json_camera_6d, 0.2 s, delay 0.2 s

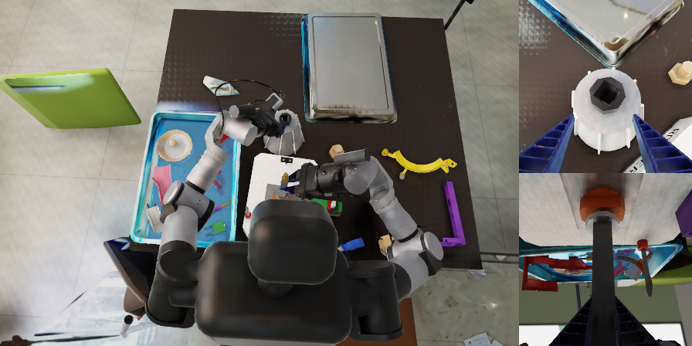R 79 42 1191, -69 15 70, -14 93 -34, 22. L 66 -190 1310, 53 -22 82, 69 67 -26, 66. Camera 1341, -1 -35 -94
{"right": {"position": [0.079, 0.042, 1.191], "rotation": [0.707, 0.337, 0.622, -0.142, 0.929, -0.342], "gripper": 0.022}, "left": {"position": [0.066, -0.190, 1.310], "rotation": [0.494, -0.704, -0.510, 0.690, 0.675, -0.262], "gripper": 0.066}}

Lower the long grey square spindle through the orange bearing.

{"right": {"position": [0.078, 0.047, 1.201], "rotation": [0.708, 0.338, 0.620, -0.141, 0.928, -0.344], "gripper": 0.000}, "left": {"position": [0.066, -0.189, 1.310], "rotation": [0.494, -0.703, -0.511, 0.690, 0.675, -0.261], "gripper": 0.065}}
